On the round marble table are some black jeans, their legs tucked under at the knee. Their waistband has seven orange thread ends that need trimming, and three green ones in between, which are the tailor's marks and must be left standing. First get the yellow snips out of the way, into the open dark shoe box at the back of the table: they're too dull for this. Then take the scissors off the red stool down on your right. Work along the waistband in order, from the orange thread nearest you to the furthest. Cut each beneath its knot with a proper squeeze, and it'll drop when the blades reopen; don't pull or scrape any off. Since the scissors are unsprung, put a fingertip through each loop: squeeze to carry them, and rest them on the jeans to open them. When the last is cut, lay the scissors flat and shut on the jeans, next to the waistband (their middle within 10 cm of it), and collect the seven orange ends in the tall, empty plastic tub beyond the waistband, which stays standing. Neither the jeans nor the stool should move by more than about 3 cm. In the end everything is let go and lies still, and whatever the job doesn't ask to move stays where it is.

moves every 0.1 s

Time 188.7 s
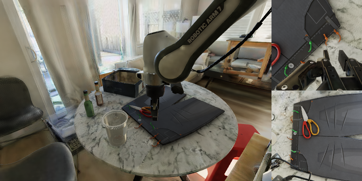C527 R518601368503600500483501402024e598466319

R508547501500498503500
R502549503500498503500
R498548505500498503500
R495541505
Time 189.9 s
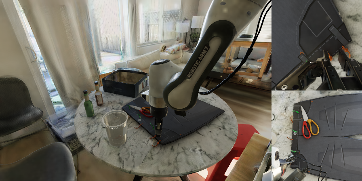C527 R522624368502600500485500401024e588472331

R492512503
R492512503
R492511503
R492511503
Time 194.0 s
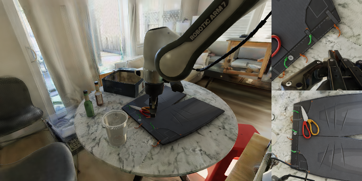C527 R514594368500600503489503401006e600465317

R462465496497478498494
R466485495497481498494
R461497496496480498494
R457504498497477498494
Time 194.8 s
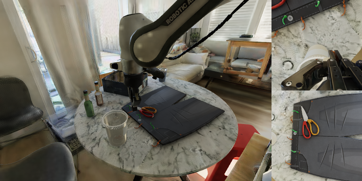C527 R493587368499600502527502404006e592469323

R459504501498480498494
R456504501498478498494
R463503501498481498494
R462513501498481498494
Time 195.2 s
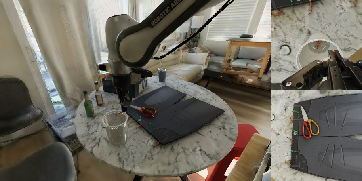C527 R482588368499600502544502410006e585473328

R464522501498481497494
R467525501498483497494
R475529500498488498494
R483529500498492498494
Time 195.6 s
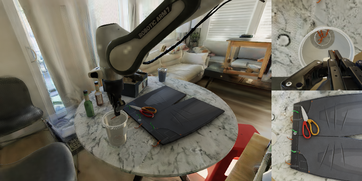C527 R475594368500600501555501417006e578478333

R490526501499495499494
R492522501499496500494
R492518501500496500494
R492514501500497501494
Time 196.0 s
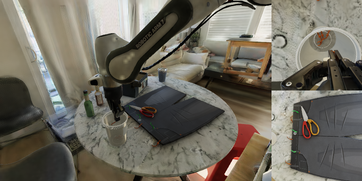C527 R474601368502600500557499418006e575481336

R492512501
R493511501
R494512502
R494512502
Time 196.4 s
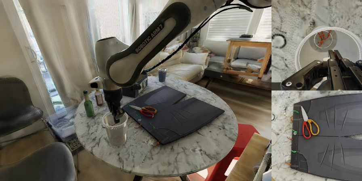C527 R474604368501600500557499418006e574482337

R495510502
R495507501500498500518
R495505501500498500518
R495503501501498500517
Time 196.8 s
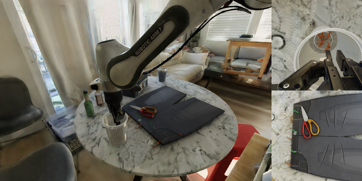C527 R474605368501600500557499418021e574483337

R495502502501498501507
R495502502
R495502502
R496502501
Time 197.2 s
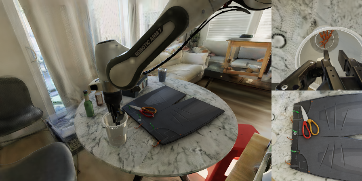C527 R473605368501600501558500419024e573483337

R498502501
hold
hold
hold
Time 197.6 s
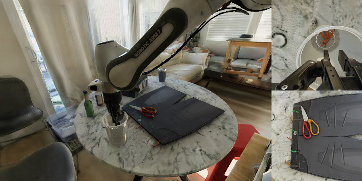C527 R472606368501600501559500419024e573483337

hold
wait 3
R501478499
R501457499
R516453495
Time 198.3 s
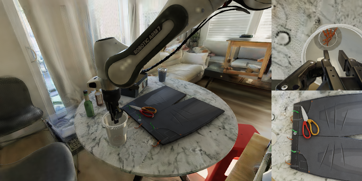C527 R471602370499600502559502419024e574482336

R533456489
R541468486498501498500
R553482483497501497500
R559492482497501497500
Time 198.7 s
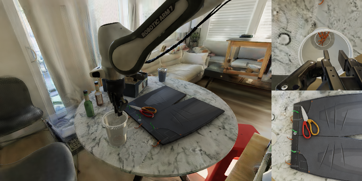C527 R478593368500600502559502419024e581476331

R560497481497501498500
R561499481
R560499481
R558498482
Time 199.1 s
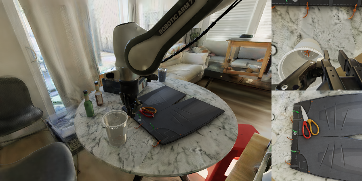C527 R492593365501600500559499419024e589470325

R558499482
R559501482
R557503483
R552513485
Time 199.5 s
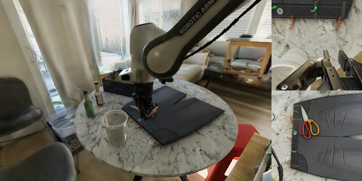C527 R506594361502600500559499420024e596466318

R548522487
R542527488
R532536491
R522541494
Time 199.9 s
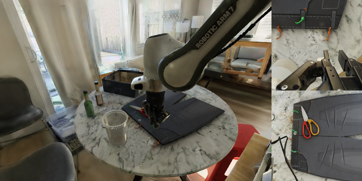C527 R516603358501600500559500420024e599466316

R515543497
R510548499
R507549500
R505547500
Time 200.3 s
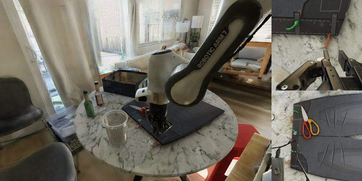C527 R518615358500600501561500421024e594468322

R504537499
R503531499500503499500
R501525499
R499518498
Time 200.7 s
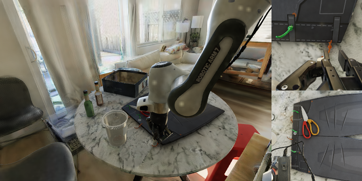C527 R519624358501600501561500421024e589471329

R500516498
R501514499
R502511500
R503510500
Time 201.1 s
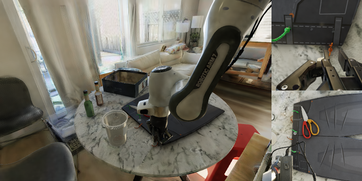C527 R520628358501600501561500421024e587473331

R503510500
R502508500
R502508499
R501508498
